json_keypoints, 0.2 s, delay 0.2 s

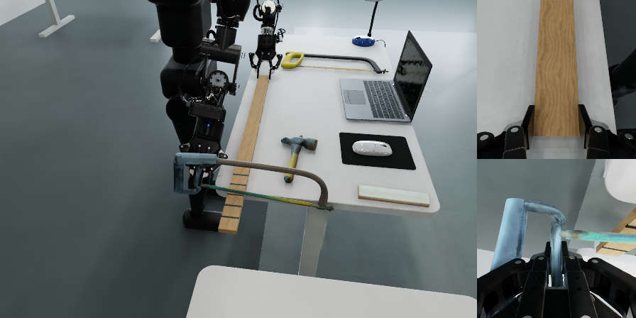R 181 -605 60, -11 -71 -70, 98 3 -18, 14. L 264 89 22, 1 -61 -79, -100 -3 1, 46. Camera 434 -1277 703, -16 76 -63, 98 19 -2
{"right": {"points": [193.5, -520.5, 143.4, 164.0, -605.9, 62.7, 197.5, -604.9, 56.6]}, "left": {"points": [262.6, 162.1, 116.7, 231.0, 88.1, 21.8, 296.7, 89.9, 21.3]}}

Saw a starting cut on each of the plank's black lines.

{"right": {"points": [198.4, -524.2, 135.3, 176.4, -610.8, 54.5, 196.1, -610.2, 51.0]}, "left": {"points": [262.3, 155.6, 111.7, 252.9, 81.7, 17.1, 273.0, 82.1, 17.0]}}
